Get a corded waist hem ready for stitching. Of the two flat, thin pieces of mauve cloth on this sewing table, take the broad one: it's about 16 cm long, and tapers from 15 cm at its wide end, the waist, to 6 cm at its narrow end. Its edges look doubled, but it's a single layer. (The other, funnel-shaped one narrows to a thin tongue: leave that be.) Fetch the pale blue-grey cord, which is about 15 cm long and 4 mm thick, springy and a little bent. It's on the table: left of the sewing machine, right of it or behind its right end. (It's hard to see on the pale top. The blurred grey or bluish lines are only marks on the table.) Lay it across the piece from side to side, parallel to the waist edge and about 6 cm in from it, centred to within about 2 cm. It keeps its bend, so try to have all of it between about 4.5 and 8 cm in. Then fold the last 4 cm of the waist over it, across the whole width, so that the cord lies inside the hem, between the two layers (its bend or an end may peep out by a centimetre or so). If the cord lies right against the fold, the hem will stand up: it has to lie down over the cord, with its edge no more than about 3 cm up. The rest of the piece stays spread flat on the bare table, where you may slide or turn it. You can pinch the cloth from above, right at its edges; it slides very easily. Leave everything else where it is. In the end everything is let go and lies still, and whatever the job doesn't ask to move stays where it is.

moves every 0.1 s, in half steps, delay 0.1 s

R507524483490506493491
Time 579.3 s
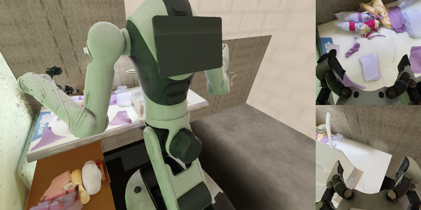C533 R559578551424529559562503578121e590595446 L368604444492559580599497512121e438587355

R515550467480514486491
R514546469483512489494e524482444
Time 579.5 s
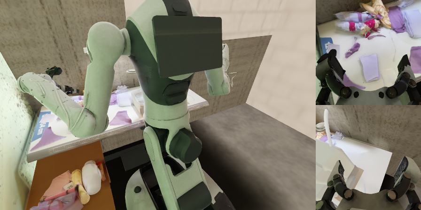C533 R560581549427534560565504576116e590595444 L368604444492559580599497512121e438587355

R514544466483510489489e534474439
R516558458478512483490
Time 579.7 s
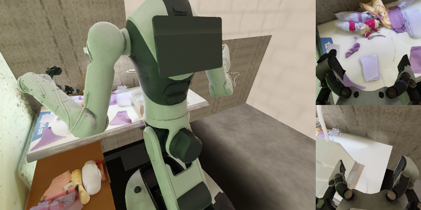C533 R562585546431540561568506573111e592594438 L368604444492559580599497512121e438587355

R511546466483510486494
R511546466483512489490e521474451
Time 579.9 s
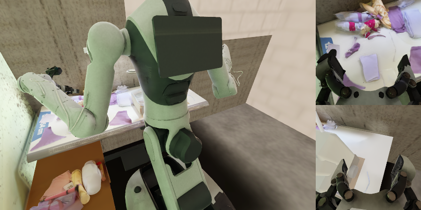C533 R563591542437548561572507569104e594592433 L368604444492559580599497512121e438587355

R515554460479514485490e527468446
R513548463483508486493
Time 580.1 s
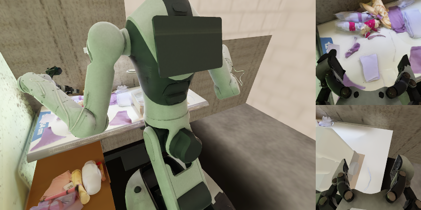C533 R565595539442554561576508565098e595590429 L368604444492559580599497512121e438587355

R511544466485510487490
R514556461479514485491e511476462
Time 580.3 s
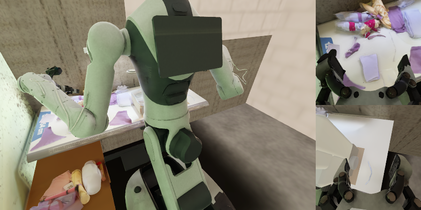C533 R566599537445559559577508563094e596588426 L368604444492559580599497512121e438587355

R508544467482510490494e521472469
R511548466482510488490
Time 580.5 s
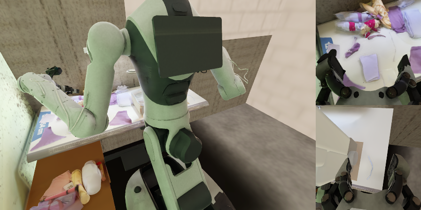C533 R568605533453567557582509557086e597586422 L368604444492559580599497512121e438587355

R515556464480512484491
R508548467483510489494
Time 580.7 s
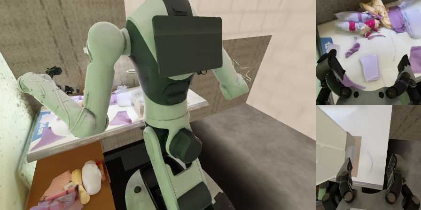C533 R570610530459573555585508553080e598584419 L368604444492559580599497512121e438587355

R507548471485510490491e517478482
R511560466480512486491e525474485
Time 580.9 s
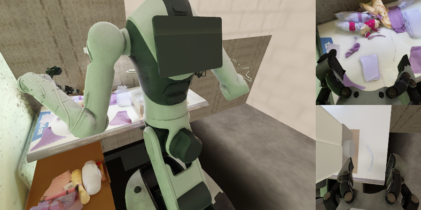C533 R570614527463577553586507550077e597584418 L368604444492559580599497512121e438587355

R510556468482510488494
R506556473483510489492
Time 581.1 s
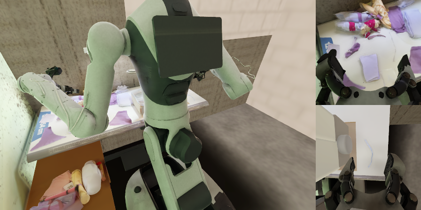C533 R572621524471582548590506544070e600581416 L368604444492559580599497512121e438587355

R507564476482512488493e514492505
R504562476482510490500e520490509
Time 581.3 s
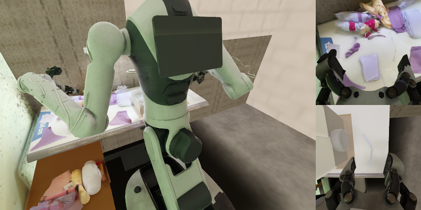C533 R573627521477586545592504540065e600581416 L368604444492559580599497512121e438587355

R503538485490504493500
R502530489492504494494
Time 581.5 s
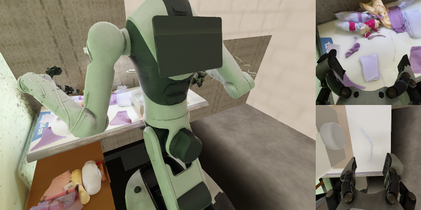C533 R574632519481589541593504537063e602580417 L368604444492559580599497512121e438587355

R504534491490506493494
R504534491492504494500e517492514
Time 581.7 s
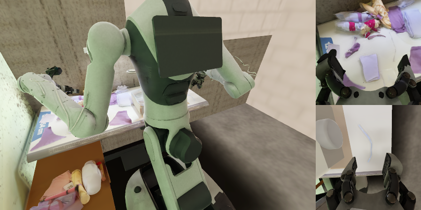C533 R574635518484591538594502535059e602580418 L368604444492559580599497512121e438587355

R502526494493504495500e523488513
R504522491493502495500
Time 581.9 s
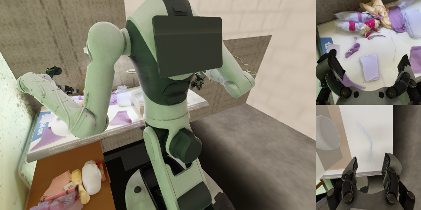C533 R574638517486592536595502533057e604579419 L368604444492559580599497512121e438587355

R502518494495502497500
R503516495
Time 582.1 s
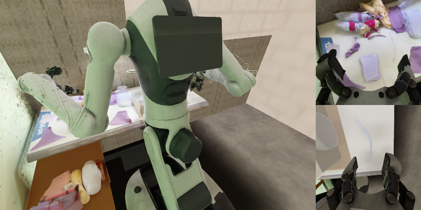C533 R575640517487593535595501532057e605579420 L368604444492559580599497512121e438587355

R501514496497502498500e515492510
R502514497e520488514
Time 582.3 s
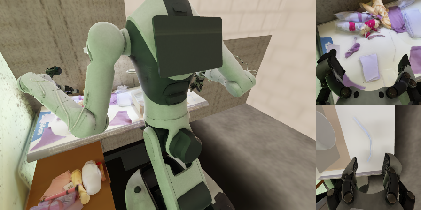C533 R575642516488593534595501531057e605579420 L368604444492559580599497512121e438587355

R503514495495500497500
R503510495
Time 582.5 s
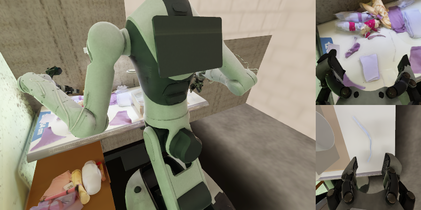C533 R575643516489594533595500530057e607578421 L368604444492559580599497512121e438587355

R501504498
hold
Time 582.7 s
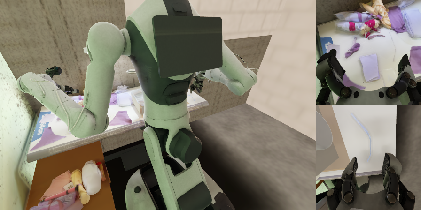C533 R575644515490594532595500530057e607578422 L368604444492559580599497512121e438587355

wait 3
R496522509498502499500
R494544520497502498500
